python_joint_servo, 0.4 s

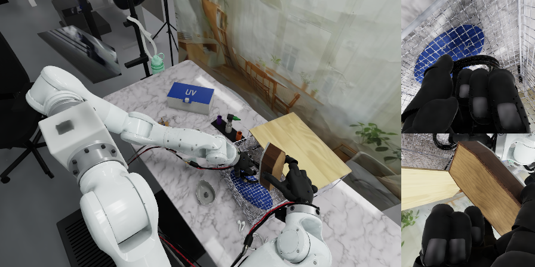R joints -103 -38 115 -99 7 -26 41, 424 -326 347, 0 96 -27, -100 1 0, 52, tips -10 -102 198, 13 -163 197, 11 -119 114, 15 -111 103, 21 -115 96. L joints 54 -105 -35 -55 77 13 -41, 453 -198 65, -23 -17 -96, 96 -17 -20, 11, tips -19 145 197, -15 153 196, -11 118 119, -7 114 105, 2 117 92. Camera 42 -428 964, 37 47 -80, 79 -61 0
right.servo_j([-1.796, -0.671, 2.010, -1.723, 0.128, -0.462, 0.714])
right.gripper.move(0.052)
right.move_thumb(-0.010, -0.102, 0.198)
right.move_index(0.013, -0.163, 0.197)
right.move_middle(0.011, -0.119, 0.114)
right.move_ring(0.015, -0.111, 0.103)
right.move_little(0.021, -0.115, 0.096)
left.servo_j([0.950, -1.834, -0.614, -0.952, 1.350, 0.218, -0.715])
left.gripper.move(0.011)
left.move_thumb(-0.019, 0.145, 0.197)
left.move_index(-0.015, 0.153, 0.196)
left.move_middle(-0.011, 0.118, 0.119)
left.move_ring(-0.007, 0.114, 0.105)
left.move_little(0.002, 0.117, 0.092)

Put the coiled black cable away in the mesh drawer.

right.gripper.move(0.006)
right.move_thumb(-0.011, -0.101, 0.198)
right.move_index(0.012, -0.163, 0.198)
left.servo_j([0.950, -1.836, -0.613, -0.952, 1.349, 0.218, -0.714])
left.gripper.move(0.036)
left.move_thumb(-0.030, 0.136, 0.201)
left.move_index(-0.022, 0.166, 0.201)
